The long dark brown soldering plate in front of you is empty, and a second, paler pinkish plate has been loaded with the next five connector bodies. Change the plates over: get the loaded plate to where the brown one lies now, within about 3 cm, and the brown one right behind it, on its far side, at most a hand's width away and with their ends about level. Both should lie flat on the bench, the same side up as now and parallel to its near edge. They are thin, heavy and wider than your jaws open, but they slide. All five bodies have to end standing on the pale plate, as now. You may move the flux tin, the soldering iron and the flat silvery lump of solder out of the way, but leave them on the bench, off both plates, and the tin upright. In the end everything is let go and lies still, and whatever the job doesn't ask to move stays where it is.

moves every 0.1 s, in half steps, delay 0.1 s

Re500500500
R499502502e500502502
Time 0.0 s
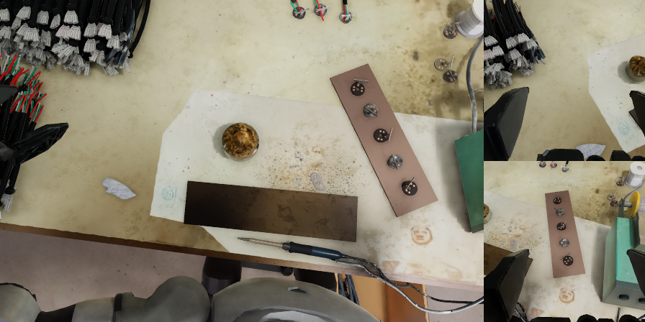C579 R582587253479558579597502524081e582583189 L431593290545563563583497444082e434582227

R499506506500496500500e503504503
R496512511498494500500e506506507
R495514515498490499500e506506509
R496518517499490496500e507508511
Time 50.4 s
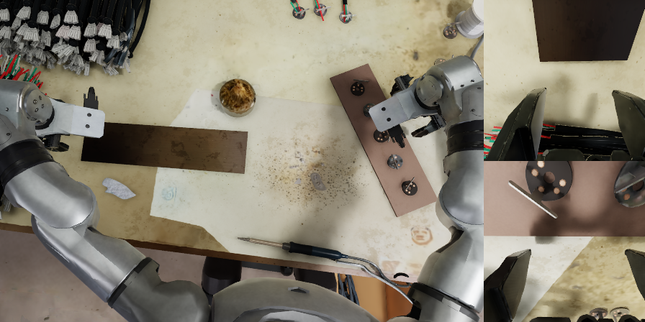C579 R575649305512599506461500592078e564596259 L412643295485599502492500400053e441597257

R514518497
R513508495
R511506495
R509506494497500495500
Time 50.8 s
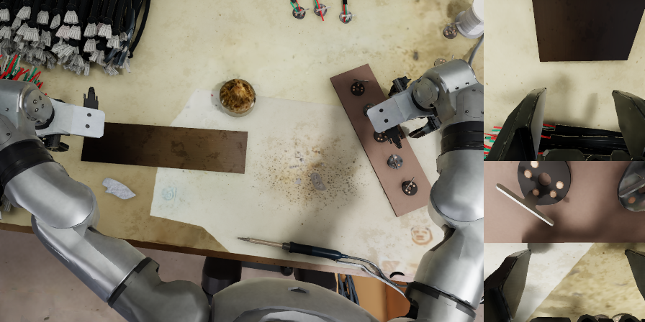C579 R575651306512599506461499592078e563598260 L412643295485599502492500400053e441597257

R509506496497502495500
R509506494
R509506496
R505506495
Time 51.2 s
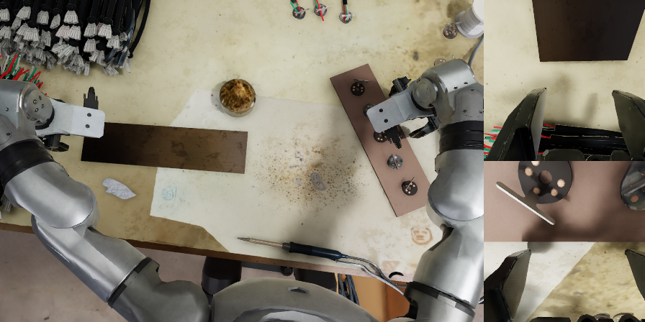C579 R576651306514599506462500592078e562598260 L412643295485599502492500400053e441597257

R505504497
R501504496
R501504498
R501504498
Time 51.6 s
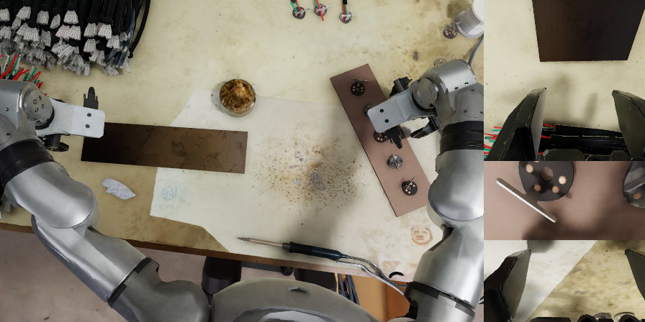C579 R576651306514599506462500592078e562598260 L412643295485599502492500400053e441597257

R501504498
R499504496
R500504498
R500504498
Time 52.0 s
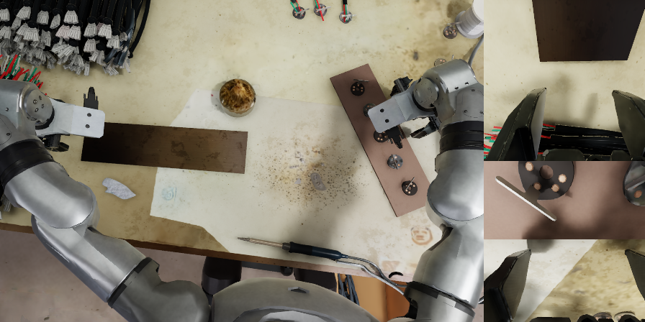C579 R576651306514599506462500593078e562599260 L412643295485599502492500400053e441597257

R500504498
R500504498
R500504498
R497502497
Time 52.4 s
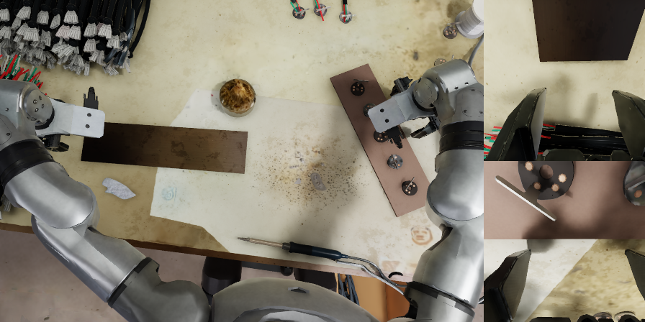C579 R576651306515599506462500593078e562598260 L412643295485599502492500400053e441597257

R495502495
R486502493497498505500
R480502492496498507500
R476502493496494509500
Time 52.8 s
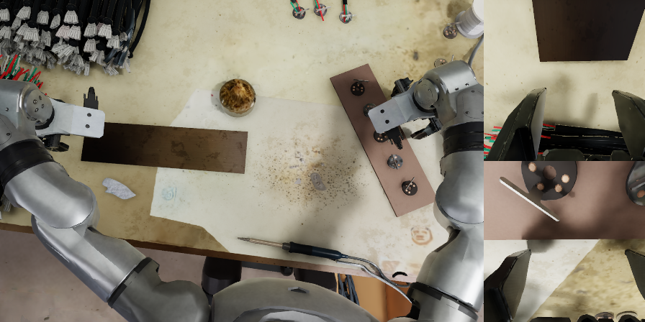C579 R577651305515599506463500593078e564597259 L412643295485599502492500400053e441597257

R469502491494492512500
R465502492494488512500
R461502493494486512500
R457502494495484514500
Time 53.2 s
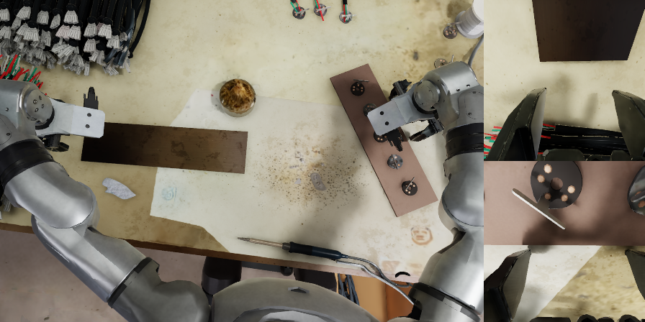C579 R575651304512599504461501592078e565597258 L412643295485599502492500400053e441597257

R455502494495484514500
R451502493495482514500
R451502493495480514500
R451502493495480514500
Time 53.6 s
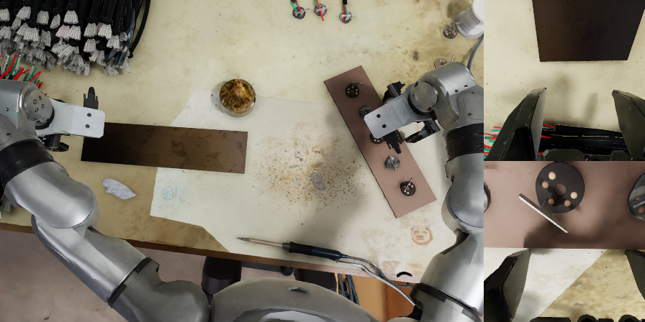C579 R572651303508600503456501590078e566596258 L412643295485599502492500400053e441597257

R451502491495480514500
R449502491495478514500
R448502490493478514500
R450500489493478514500
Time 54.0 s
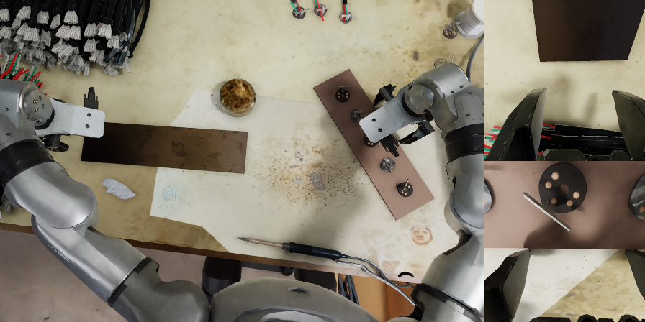C579 R568651302504600501450501586078e567596258 L412643295485599502492500400053e441597257

R448500488495478514500
R450502487494478512500
R450502487494478512500
R452500487494480510500
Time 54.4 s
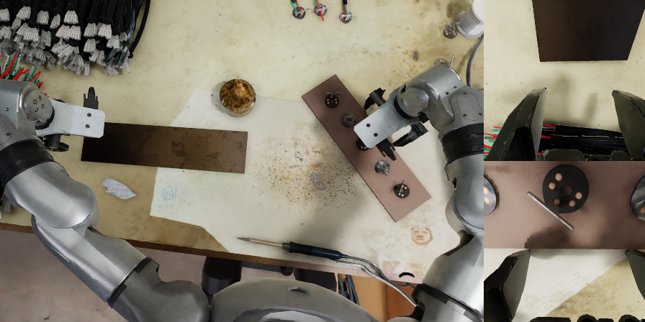C579 R564651300500600499443501582078e567595257 L412643295485599502492500400053e441597257

R449500483494478512500
R449500483494478510500
R451502483496478509500
R453500482496478509500
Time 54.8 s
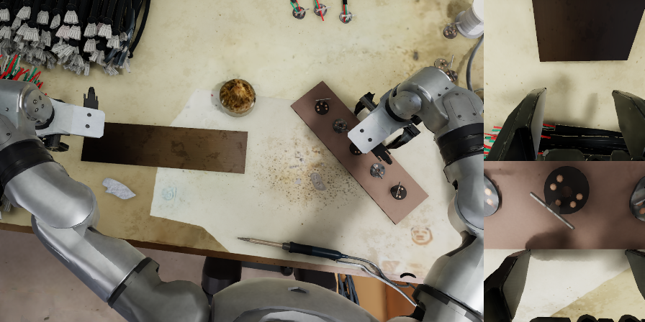C579 R559651298498600497436501577078e567594257 L412643295485599502492500400053e441597257

R453500482497478507500
R457500481497478505500
R459500481499478504500
R461500480499480504500
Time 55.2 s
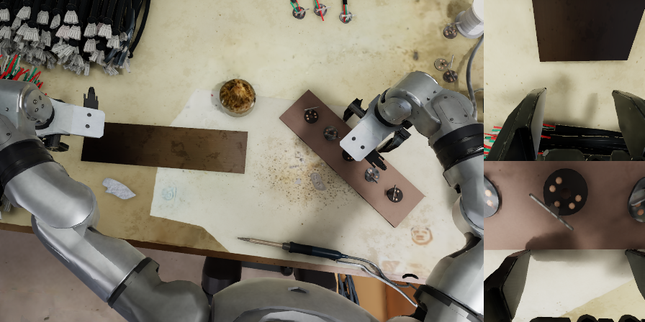C579 R555651296497600496430501571078e568593257 L412643295485599502492500400053e441597257

R461500480499480504500e496486501
R462500480499480502500e495486503
R464500480497482505500
R467500481495484505500
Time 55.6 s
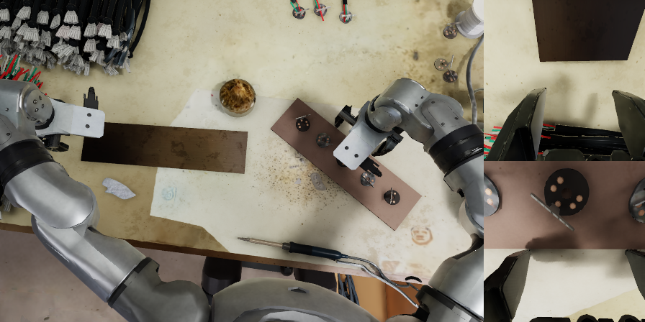C579 R550651294498600496423501564078e568591256 L412643295485599502492500400053e441597257

R469500483497486505500
R470500484497486505500
R469500483497484505500
R474500486499486502500
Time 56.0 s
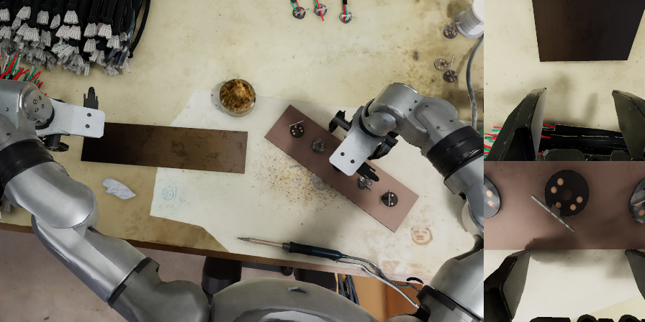C579 R548651292497600496420500560078e569590256 L412643295485599502492500400053e441597257

R477500489499488502500
R482500492497492503500
R484500493497494505500
R486500493497494505500
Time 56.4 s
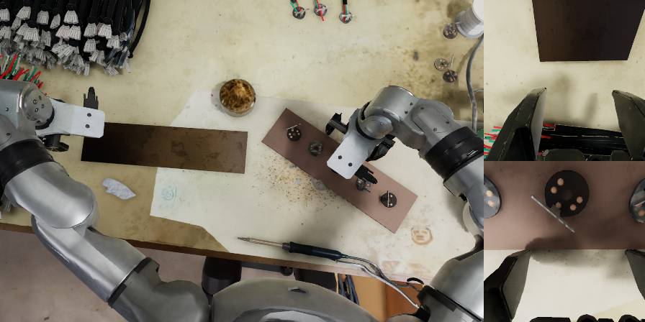C579 R547651291497600496419500558078e569590256 L412643295485599502492500400053e441597257

R484500493497494505500
R484500493497494505500
R486500495499494502500
R486500495499496502500
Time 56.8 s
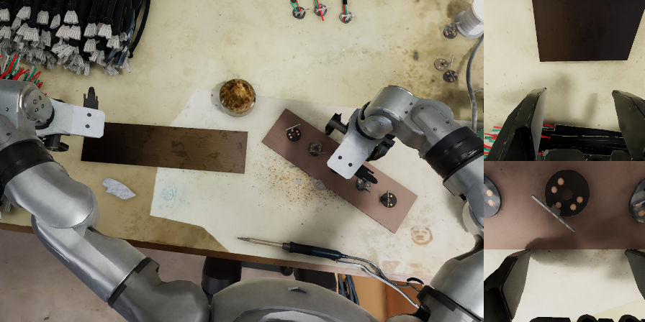C579 R547651291497600496418500558078e569590256 L412643295485599502492500400053e441597257

R486500495
R486500495499496502500
R486500495497494505500
R486500495497494505500
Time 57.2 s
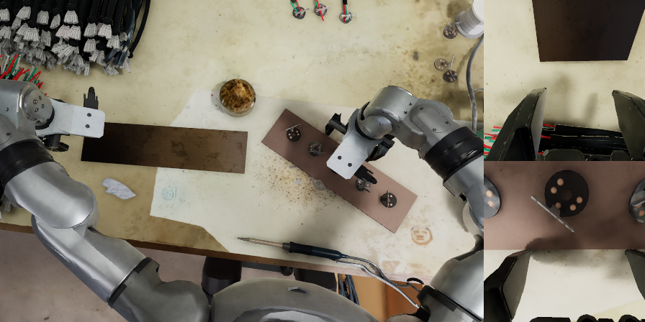C579 R546651291497600496419501558078e569590256 L412643295485599502492500400053e441597257

R486500495497494505500
R486500495
R489500496
R489500496
